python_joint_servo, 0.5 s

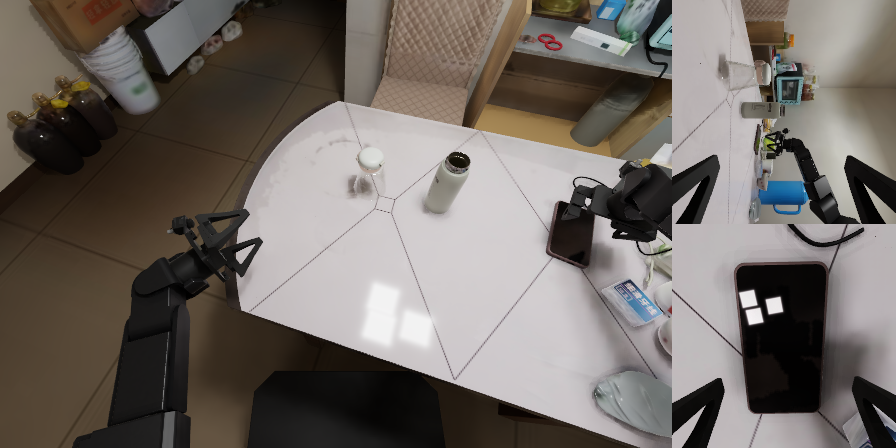R joints -31 49 43 -56 -71 -24 57, 549 -525 69, 14 -9 -99, -47 -88 2, 99. L joints -7 -5 15 87 97 -8 -65, 483 186 160, 65 -76 0, 0 0 100, 99. Torso joints 20. Base. Camera 219 26 633, 51 1 -86, 0 -100 -1
right.servo_j([-0.545, 0.853, 0.750, -0.983, -1.237, -0.414, 1.002])
right.gripper.move(0.099)
left.servo_j([-0.118, -0.088, 0.264, 1.517, 1.689, -0.140, -1.131])
left.gripper.move(0.099)
torso.move(0.020)
base.move(0.000, 0.000, 0.000)

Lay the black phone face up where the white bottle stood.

right.servo_j([-0.566, 0.814, 0.750, -0.907, -1.237, -0.368, 0.973])
right.gripper.move(0.100)
left.gripper.move(0.100)
